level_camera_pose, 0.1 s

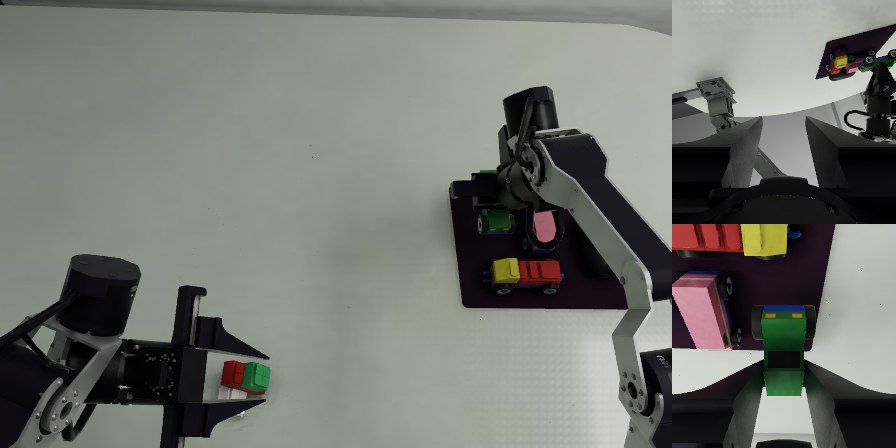R 238 787 451, -3 93 36, -100 -1 -4, 31. L -77 644 155, 79 61 10, 6 -23 97, 39. Camera 885, 1 89 46, 100 -1 0
R559697363497593536400499496031 L481661289579561510506477597039

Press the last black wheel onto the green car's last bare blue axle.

R560702363498593536400499497017
